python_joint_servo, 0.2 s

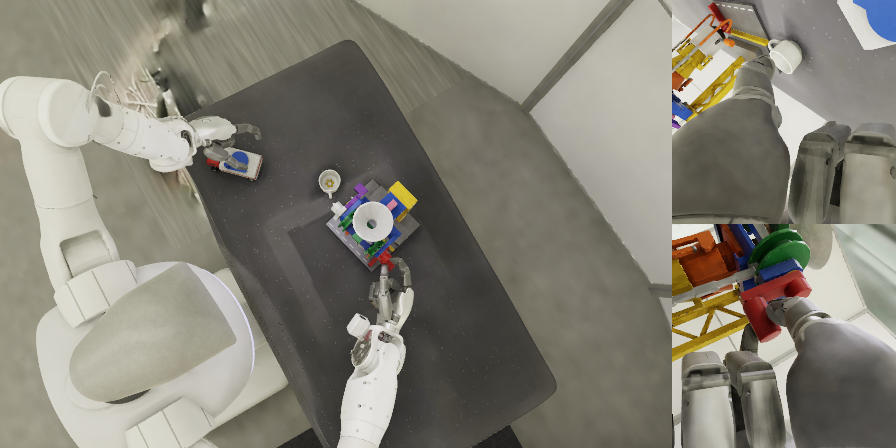R joints 77 -51 -13 89 14 3 17, 526 -75 237, 14 92 36, -70 -17 70, 16, tips -45 -86 192, -43 -107 192, -23 -77 97, -4 -81 91, 15 -88 82. L joints 152 -44 -119 121 -7 -39 24, 368 358 143, 30 -51 -81, 75 65 -13, 77, tips -55 55 200, -54 146 199, -21 75 100, -1 76 94, 18 83 84. Camera 385 -87 1322, 8 14 -99, 87 -50 0
right.servo_j([1.351, -0.886, -0.229, 1.554, 0.240, 0.057, 0.297])
right.gripper.move(0.016)
right.move_thumb(-0.045, -0.086, 0.192)
right.move_index(-0.043, -0.107, 0.192)
right.move_middle(-0.023, -0.077, 0.097)
right.move_ring(-0.004, -0.081, 0.091)
right.move_little(0.015, -0.088, 0.082)
left.servo_j([2.655, -0.761, -2.079, 2.106, -0.123, -0.685, 0.423])
left.gripper.move(0.077)
left.move_thumb(-0.055, 0.055, 0.200)
left.move_index(-0.054, 0.146, 0.199)
left.move_middle(-0.021, 0.075, 0.100)
left.move_ring(-0.001, 0.076, 0.094)
left.move_little(0.018, 0.083, 0.084)

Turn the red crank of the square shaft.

right.gripper.move(0.009)
right.move_index(-0.043, -0.108, 0.192)
left.servo_j([2.645, -0.787, -2.109, 2.100, -0.136, -0.715, 0.447])
left.gripper.move(0.080)
